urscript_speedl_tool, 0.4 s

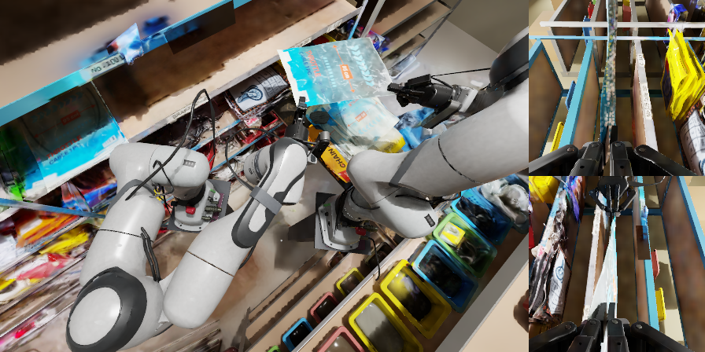R 444 531 501, -97 0 25, 0 -100 0, 5. L 133 538 446, 20 0 98, 0 100 0, 6. Camera 1167, 1 95 32, 100 -2 0

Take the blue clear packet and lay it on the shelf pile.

speedl(in_tool([0.002, 0.001, 0.000, 0.01, 0.00, -0.01]), a=5) # right
rq_move(128) # right
speedl(in_tool([0.005, 0.000, -0.001, 0.00, 0.01, 0.01]), a=5) # left
rq_move(254) # left
